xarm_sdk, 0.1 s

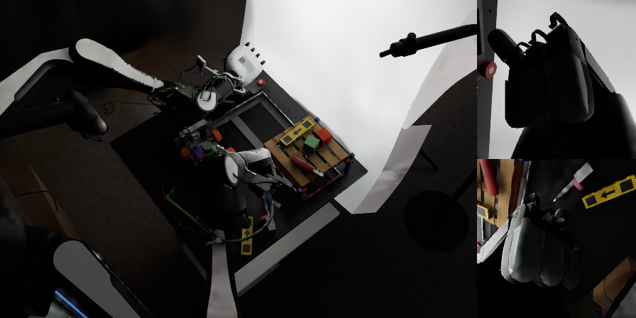R 349 -216 162, -30 -16 -94, -83 -43 34, 82, tips 33 124 72, 35 16 80, 23 74 6, 39 72 -7, 54 70 -20. L 623 156 50, 35 1 -94, 94 5 35, 36, tips 35 -104 75, 36 -42 78, 19 -74 13, 34 -73 -1, 48 -73 -14. Camera 27 -540 1142, 33 39 -86, 76 -65 0
right.set_servo_cartesian([348.9, -216.1, 162.4, 159.8, -0.2, -62.7])
right.set_gripper_position(737)
right.move_thumb(32.6, 124.3, 72.1)
right.move_index(34.7, 16.5, 79.8)
right.move_middle(23.1, 74.3, 5.9)
right.move_ring(38.7, 72.3, -6.8)
right.move_little(54.2, 70.4, -19.5)
left.set_servo_cartesian([623.3, 155.9, 49.8, 159.7, 0.1, 92.7])
left.set_gripper_position(321)
left.move_thumb(35.4, -104.4, 74.7)
left.move_index(35.7, -42.3, 77.8)
left.move_middle(19.3, -73.6, 13.4)
left.move_ring(34.1, -73.3, -0.5)
left.move_little(48.4, -72.9, -14.4)

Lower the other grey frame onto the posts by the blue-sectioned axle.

right.set_servo_cartesian([348.9, -216.3, 162.6, 159.8, -0.3, -62.7])
right.set_gripper_position(791)
right.move_thumb(32.6, 124.2, 72.1)
right.move_index(34.7, 16.6, 79.8)
left.set_servo_cartesian([624.8, 153.4, 39.0, 159.6, 0.0, 92.8])
left.set_gripper_position(291)
left.move_thumb(35.3, -104.9, 74.8)
left.move_index(35.6, -41.8, 77.9)
left.move_ring(34.0, -73.3, -0.6)
